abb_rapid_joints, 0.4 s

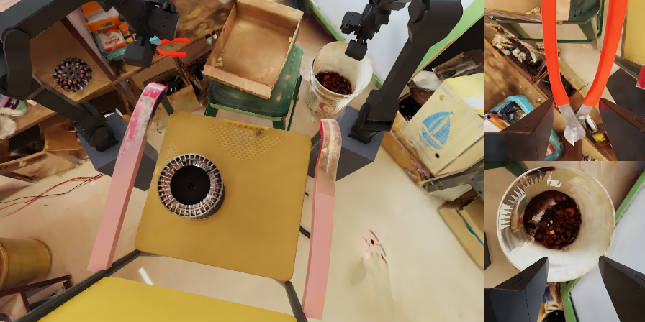R joints -68 112 59 -28 0 -70, 347 -444 34, 16 -2 -99, 88 -45 15, 45. L joints 10 85 85 -80 -1 56, 187 187 270, 12 -12 -99, -95 26 -14, 35. Camera -294 -11 903, 25 -1 -97, -3 -100 0
T_ROB_R: MoveAbsJ [-68.4,111.5,58.6,-28.1,0.1,-70.4], vmax, fine, tool0;
T_ROB_R: g_MoveTo 45.2;
T_ROB_L: MoveAbsJ [10.2,85.4,85.2,-80.4,-0.6,56.3], vmax, fine, tool0;
T_ROB_L: g_MoveTo 35.2;

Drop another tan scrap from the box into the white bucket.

T_ROB_R: g_MoveTo 44.9;
T_ROB_L: MoveAbsJ [4.7,108.2,107.0,-82.8,-3.3,82.1], vmax, fine, tool0;
T_ROB_L: g_MoveTo 0.0;
